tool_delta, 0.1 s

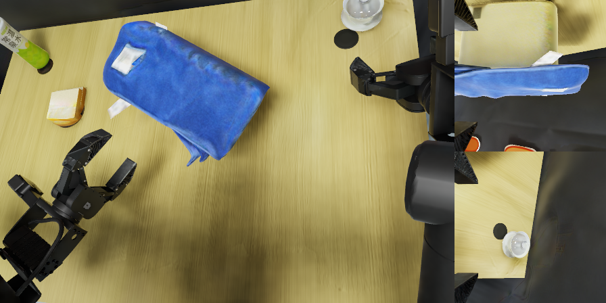R 148 498 318, -15 60 79, 98 2 18, 108. L -333 512 212, 50 21 84, 11 -98 18, 108. Camera 712, -24 92 31, 97 25 0

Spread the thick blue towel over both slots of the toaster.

done
